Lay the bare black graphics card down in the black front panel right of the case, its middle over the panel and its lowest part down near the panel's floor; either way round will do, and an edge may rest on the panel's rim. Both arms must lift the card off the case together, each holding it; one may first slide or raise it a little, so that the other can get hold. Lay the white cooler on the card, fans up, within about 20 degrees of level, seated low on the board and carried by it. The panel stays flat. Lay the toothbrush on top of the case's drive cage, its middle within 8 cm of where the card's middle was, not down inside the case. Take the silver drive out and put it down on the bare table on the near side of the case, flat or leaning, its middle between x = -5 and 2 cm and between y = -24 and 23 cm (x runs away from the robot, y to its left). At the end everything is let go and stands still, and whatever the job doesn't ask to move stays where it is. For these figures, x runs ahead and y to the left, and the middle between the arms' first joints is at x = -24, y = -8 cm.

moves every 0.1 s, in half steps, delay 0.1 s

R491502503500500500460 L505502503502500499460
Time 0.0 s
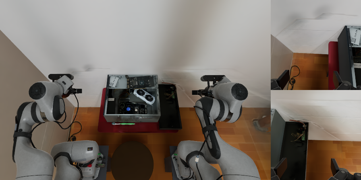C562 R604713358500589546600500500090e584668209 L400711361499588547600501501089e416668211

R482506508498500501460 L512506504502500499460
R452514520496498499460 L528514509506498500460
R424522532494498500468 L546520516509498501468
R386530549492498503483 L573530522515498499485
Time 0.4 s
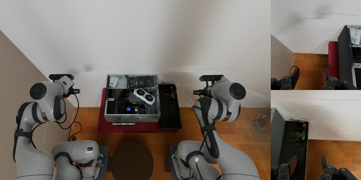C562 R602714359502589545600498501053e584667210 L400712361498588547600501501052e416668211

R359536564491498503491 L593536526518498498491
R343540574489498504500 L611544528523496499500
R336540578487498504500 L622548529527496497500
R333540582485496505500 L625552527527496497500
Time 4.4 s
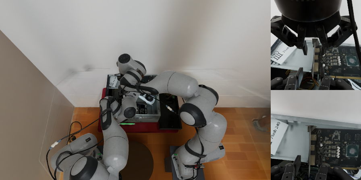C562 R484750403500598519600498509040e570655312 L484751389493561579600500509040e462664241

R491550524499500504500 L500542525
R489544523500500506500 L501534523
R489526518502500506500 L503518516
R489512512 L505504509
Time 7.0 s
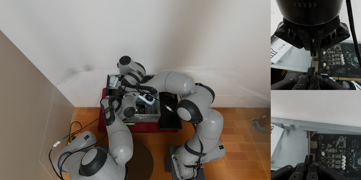C562 R483759407498598519600500509003e569659317 L484758393493561579600499509003e468666247

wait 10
R501486496 L499488498
R500474494 L499476496
R502448489 L503450491
R507426483 L508428485
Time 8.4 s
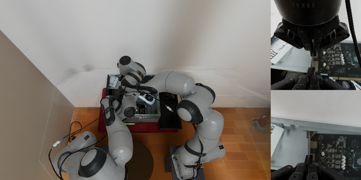C562 R483757406498598520600500509003e570658315 L484757393493560579600500509003e467666246

R535416473 L533418474
R560418465 L558418466
R576432464 L575434464
R583446464 L581448466
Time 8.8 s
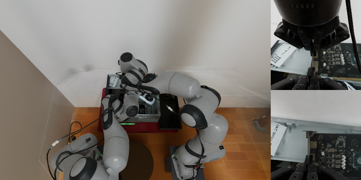C562 R487746403499598520600500508003e572653308 L489745389492561579600500510003e461664239

R564464472 L565466474
R545476478 L546478480
R521488487 L521490489
R504496494497494503497 L505498496
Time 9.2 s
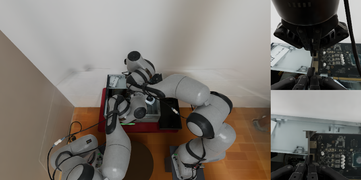C562 R498740399500598520600499506003e576647298 L499739385493560580600501508003e459665234

R493500498497494503497 L496502501
R490502501497494503497 L492504503
R490502501497494503497 L492504503
R490502501497494503497 L492504503
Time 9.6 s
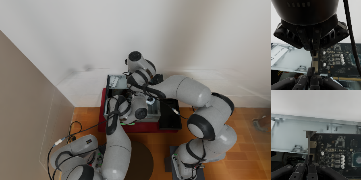C562 R499739399500598520600498506003e576647297 L500739385493560580600501508003e458666233

R490502501497494503497 L492504503
R492502501 L492504503
R492502501 L494504502
R494502500 L494506502
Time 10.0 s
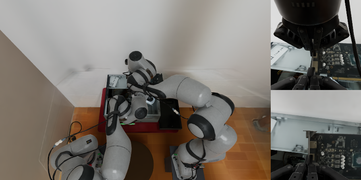C562 R499739399499598520600499509003e576647297 L500739385493560580600499509003e459666233

R496502501 L494504502
R496500501 L495504504
R497498503 L495502504
R497498503 L497502503
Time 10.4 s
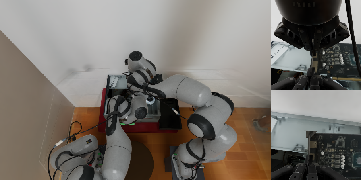C562 R498740398498598519600500509003e576647297 L499739385493561579600499509003e459666233

L497502503
hold
hold
hold
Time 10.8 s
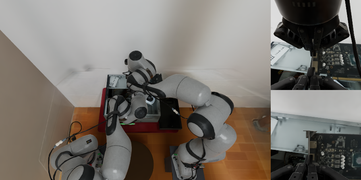C562 R498740399498598519600500509003e576647298 L499739385493561579600500509003e459666233

R502498499
R504496499
R504496499 L502500499501502497540
R504498499 L502500499501502497540
R504498499 L502500499501502497540
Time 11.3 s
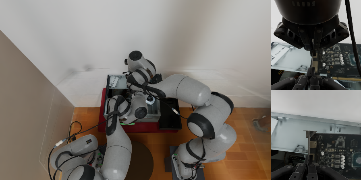C562 R498740399498598519600500509003e576647298 L499739385492560579600500509010e459666233

L504498499501502497535
L506496498501502497522
L506496498499502498509
L506498498
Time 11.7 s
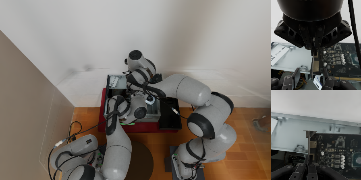C562 R498739399498598518600500509003e576647298 L498740385493560580600500509051e459666233

L503498497
L503500497
hold
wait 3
L504502486
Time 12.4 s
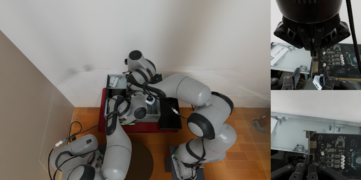C562 R498740399498598518600500509003e576647298 L499739385493560580600500508052e459666233

L505506477
L507514445
L506522418
R511498501501504502497 L502526417491508505500
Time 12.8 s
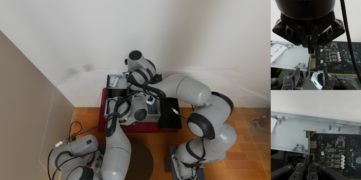C562 R498740399499598518600500509003e576647298 L501740382495561579600499507052e457666231

R523498499501506502497 L498522427486518509500
R557498493501514502497 L492520450473534515500
R587496490501522502497 L490528465460548520500
R629496482501532502497 L501546477446560522500
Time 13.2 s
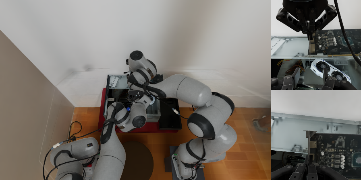C562 R501740399499598518600500506003e577647296 L502741371501564577600504495052e447663228

R660496474501538502497 L511568484437566521500
R662502467501548504497 L520580491444570529500
R652506462501556504497 L525582498457574536500
R624510460499568504497 L531570504473576539500
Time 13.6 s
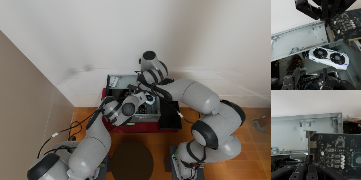C562 R523741397502599516599500486003e579643286 L500745369513580558592512463052e432649242

R600512460499578504497 L533554510482578540500
R585514463497582505497 L532544514488578540500
R579516465498584507497 L530540520491580541500
R581518464496586506497 L529542522491580541500
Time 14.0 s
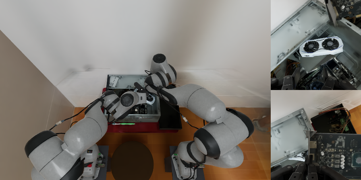C562 R538743393507599515589500453003e580642278 L503752370517587547571522434052e428643257

R584520461496586506497 L527544525491580541500
R585518459494586506497 L526548527491578541500
R587518458494586506497 L527550529491578541500
R583518457494586506497 L533566535500578538500
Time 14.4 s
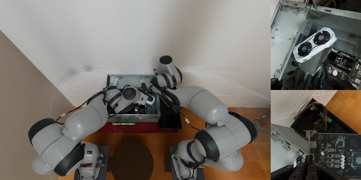C562 R552748388510599509555501417003e581642275 L505757372516592537529532410052e427642271

R579520459495586504497 L539580540508578535500
R566526463495582504497 L543594540515576531500
R554530465496578506497 L546602542517574526500
R543558471496554506497 L544598542513560519500
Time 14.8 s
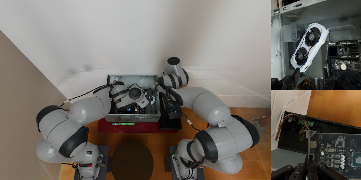C562 R564752384512599502514500401003e581642273 L509766375512592537485539409052e429643285

R538582475497532505497 L539590542511546513500
R522620484499516504497 L537584542506528506500
R508650493499508504497 L536582545503514501500
R498658501 L532566538
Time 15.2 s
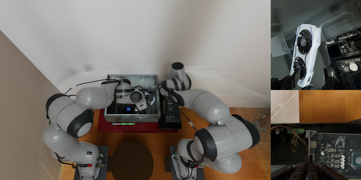C562 R570763379511599500495500400003e581642275 L512779379513591539460541418052e431648301

R494654508 L529554535
R491628511 L522534526
R490602514 L518520521
R490580514 L512510517
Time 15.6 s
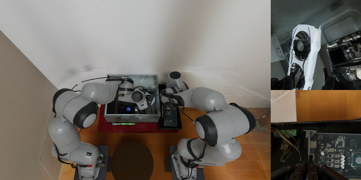C562 R571784378510599499494500400003e585643288 L514786382514591538458540418052e433652309

R492566515 L509506514
R494560515 L508506512
R494558515 L508506512
R494554515 L508508510
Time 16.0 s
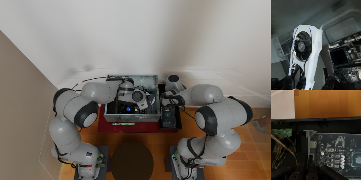C562 R570793378510599499494499400003e588646297 L515786383514591539459541419052e433653310

R492548513 L507508508
R490536514 L504508505
R488524515 L501506504
R488514515
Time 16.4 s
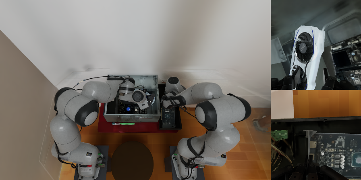C562 R571798378510600498494499400003e589647302 L516787384515591539459542419052e433653312

R491510516
R490508514 L496496499
R491510511 L496496499
R494510508 L496496499
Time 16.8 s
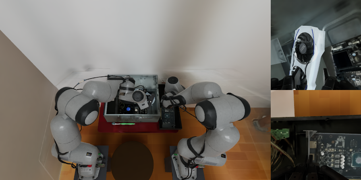C562 R570799379510600499494499400003e590648303 L516787384515591539459541419052e433654312

R497508503 L496496499
L496496499
L496496499
L496496499
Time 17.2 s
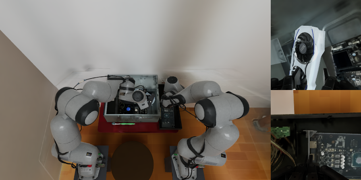C562 R569800380509600498495499400003e590649305 L516787384515591539459541419052e433654312

L497496499
L497496497
L497496497
L499496496
L497496497
L497496497
L497496497
R502496499500500500521 L497496497
R502496499500500500521 L497498497
R501496497500500500521 L497500497
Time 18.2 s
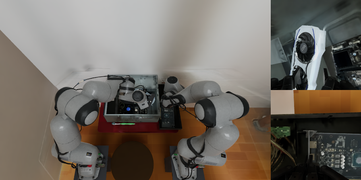C562 R569800380509600498495499400009e590649305 L516787384515591539459542419052e433654312

R501496497499500498509 L497500497
R501496497
R501496497
R501496497
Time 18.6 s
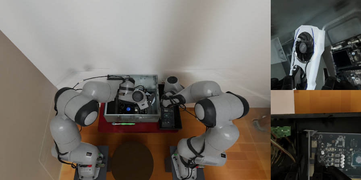C562 R569800380509600499495499400024e590649305 L516787384515591539459542419052e433654312

R501498497
R501498497
R503498495
R503500495
R503488497 L502508506500496500500
R499476498 L504516511500494500500
R497442492 L507522515501492502500
R491412486 L510530518501492502500
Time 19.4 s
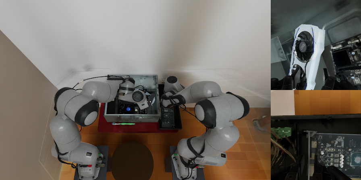C562 R570799380510599498494499400024e589648303 L515787384514591540461542418052e433654312

R492378458503498503500 L514534516
R496356432508496504500 L518540515
R501344403511496502500 L519544513
R503340383513496502500 L518546509
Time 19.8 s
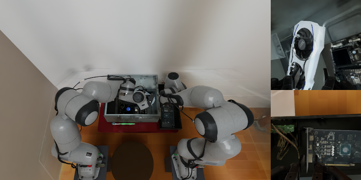C562 R568783376509600498494499400024e584644286 L514788385512591541463542417052e434654312

R480358372518496502500 L519542506
R458376369520496504500 L519540506
R424414367525494506500 L520532508
R397446370528494507500 L520528510
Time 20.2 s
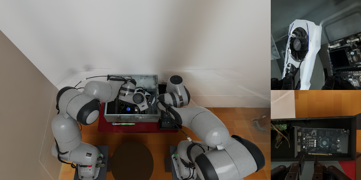C562 R563762359510599505495505400024e579645250 L513791384511591541463542417052e434655314

R376478375530496509500 L522524508499498496500
R365498381530496507500 L521524506
R360506387528496507500 L522524501498494494500
R359508394528496507500 L520524497496492495500
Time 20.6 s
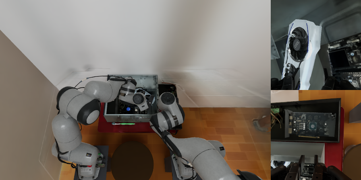C562 R544757340508598518497519402024e585656223 L513791384511590541464542417052e435655314

R354508399528496509500e541564427 L521524493496492495500
R350508401527496510500e527556442 L520524489496492495500
R347508404527496510500 L516524486496490495500
R341506404525494511500 L514524485496490495500
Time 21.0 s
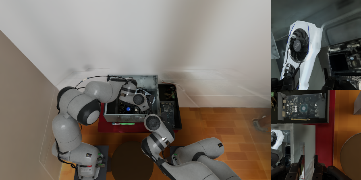C562 R524760323507594532498532405024e592665212 L515791383512590541469543415052e435655313

R344518420523494511500 L511524484496488495500
R351534432518494511500 L509522482497488497500
R362568460513494508500 L506522481497490497500
R367596486506496506500e361510507 L505520477497490497500
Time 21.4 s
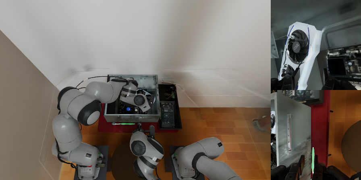C562 R504762310505588547499547412024e589671207 L516792381512590541476543413052e436655313

R373628511498496507500e325508525 L505520477497490497500
R375646525494496506500 L504520473497490497500
R390638531492496507500 L503520472497492499500
R400626523489496510500 L501520470497492499500
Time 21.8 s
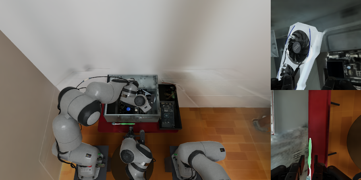C562 R491780314505584555500555416024e569677206 L516792380512590541482543412052e436655313

R419602517487496511500 L499520473
R434584512485496511500e407514548 L499520477
R446558503487494511500e437508538 L497522480
R452538501489492512500 L496522482
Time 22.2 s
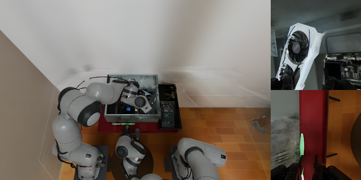C562 R486796320506584554499554416024e551681211 L517792379512590542485543411052e436655312

R454516496493492511500 L496522482
R455502492495492510500 L496522482
R456494488495494510500 L496520482
R456492488495494510500 L496520482
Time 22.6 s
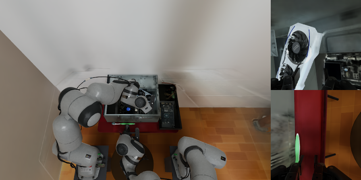C562 R485802321506585552499552415024e546682214 L517792379511590542485544411052e437654312

R458492489495494510500 L498520482
R458492489495494510500 L498520482
R465492491497494509500 L496520482
R477496493496496506500 L496520482
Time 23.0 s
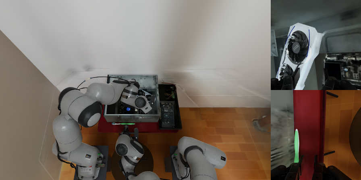C562 R482801320503586551499551414024e546682214 L517792379511590542485544411052e437654312

R489498498 L496520482
L496520482
L498520482
R503502495 L496520482
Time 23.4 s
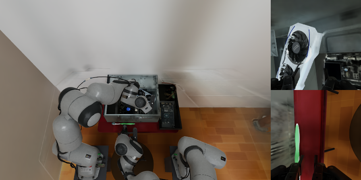C562 R480800321501586551499551414024e545682215 L517792379511590542485544411052e437654312

R502502493 L496520482
R501502491 L498520482
R502500493 L498520482
R503500497 L498520482
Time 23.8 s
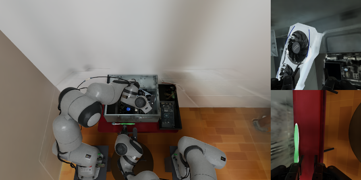C562 R479801320501587550499550413024e545682215 L517792379511590542485544411052e437654312

R504500501 L496520482
R505500503 L496520482
R505500503 L496520482
R505500503 L496520482
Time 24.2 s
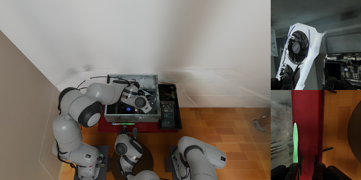C562 R479801319501587549499549413024e545681216 L517792379511590542485544411052e437654312

L498520482
L498520482
L496520482
L496520482
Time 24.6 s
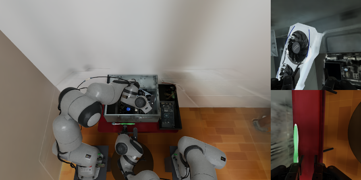C562 R480801320501587549499549413024e545681216 L517792379511590542485544411052e437654312

L498520482
R491496505500500500491 L497514486496500501522
R483494512500500500491 L498506488496500501522
R466488524500500500491 L498494494496500501521
R449484536 L504476507498500501508
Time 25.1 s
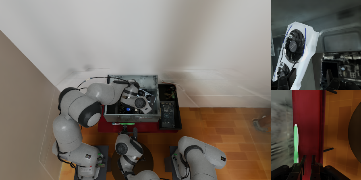C562 R479801320501587549499549413015e544681216 L516793377511590541484543411070e437654311

R438480546 L507460515499494498500
R433478552499500498500 L506450517501490496500
R445488550 L506440519501476491500
R458500544500500494500 L504434518502464489500
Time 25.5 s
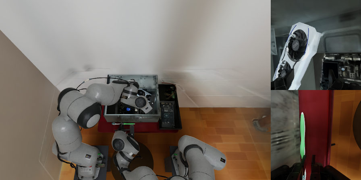C562 R472798325498587549498549413015e540681220 L516790378511590541489542410074e436653310

R474512534500500494500 L503442516505452477500
R485520524502500493500 L504452513508444468500
R492520515502500493500 L506464511512440460500
R493512511504500492500 L509472514512442456500
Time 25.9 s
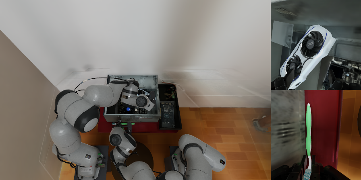C562 R468799329498588547498547412015e536681224 L517784380511588546515544412074e436651306

R492506509504500494500 L515476518514442453500
R491504511504500494500 L518478521513444451500
R493504511504500494500 L523482526510448448500
R493504511504500494500 L528484533509452444500
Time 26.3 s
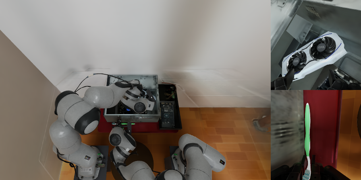C562 R468800329498588547498547411015e536682225 L517783380514582556551542425074e436651304

R496504512504500494500 L536490543505458441500
R498504511504502494500 L543498551502464438500
R499504511505502496500 L547506552499472441500
R501502508 L548518549495478447500
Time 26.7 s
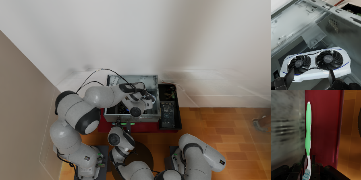C562 R467800330500588547500547412015e535683225 L519780384524573564577526442074e437651305

L544526544494484458500
L539526542493488467500
R501496496 L538526544495494479500
R500496494 L538526550496496489500
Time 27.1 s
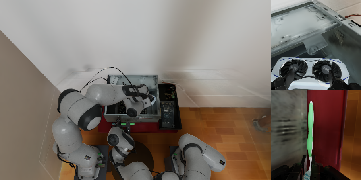C562 R467801331501587549500549413015e534685224 L522782387532568566585510449074e438653308

R502496493 L536524551498498494500
R502496493 L535522547
R502496493 L528520539
R503496495 L523516530
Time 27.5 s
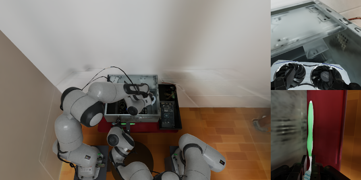C562 R467801331501587549499549413015e534686224 L525784391534567566587505450074e439656312

R503496495 L517512526
R503498497 L517510524
R503498497 L517508524
R505500496 L517508524
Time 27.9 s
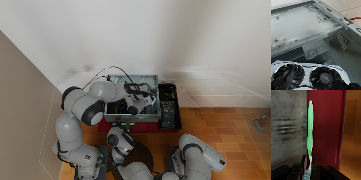C562 R467800331501587549499549413015e534685223 L525785392534567566587505451074e439657314

R505500496 L513510521
R505500496 L509510514
R503500497 L506508506
L503504501
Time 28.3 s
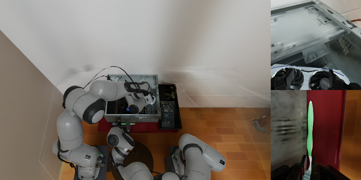C562 R467800331501587549499549413015e534685223 L527785394534567566587504451074e440658316

hold
L501494496
L499492496
L497494499
